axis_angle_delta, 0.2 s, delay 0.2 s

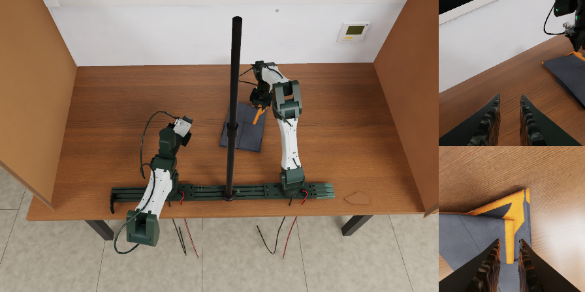R 427 -159 48, -3 1 -100, -38 -93 0, 27. L 247 188 176, 95 -25 -18, -30 -88 -36, 29. Camera -556 45 1240, 54 0 -84, -1 -100 0

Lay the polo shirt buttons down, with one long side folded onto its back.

right position: 0.1 -0.1 -0.2; rotation: -0.90 -0.39 0.19 0.5; gripper: 2.8
left position: 0.0 0.0 0.0; gripper: 2.8
